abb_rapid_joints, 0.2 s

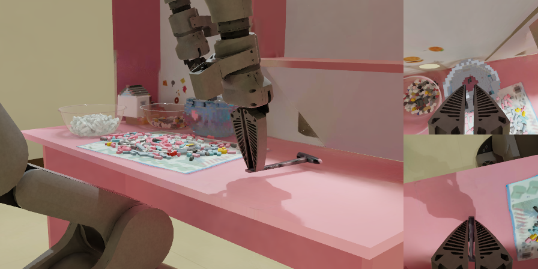R joints 52 -84 -163 -117 -45 34 48, 407 -380 31, 20 -5 -98, 19 98 -1, 12. L joints -10 15 107 -58 -151 47 45, 647 5 106, 28 -14 -95, -18 -98 9, 21. Camera -276 -986 258, 66 73 -19, 74 -67 0
T_ROB_R: MoveAbsJ [52.0,-83.9,-162.9,-117.2,-45.3,33.7,48.5], vmax, fine, tool0;
T_ROB_R: g_MoveTo 12.5;
T_ROB_L: MoveAbsJ [-9.9,15.2,107.4,-58.0,-150.6,47.3,44.6], vmax, fine, tool0;
T_ROB_L: g_MoveTo 21.1;

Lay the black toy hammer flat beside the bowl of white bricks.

T_ROB_R: g_MoveTo 0.0;
T_ROB_L: MoveAbsJ [-11.7,18.6,107.0,-63.5,-153.1,45.9,47.5], vmax, fine, tool0;
T_ROB_L: g_MoveTo 21.7;
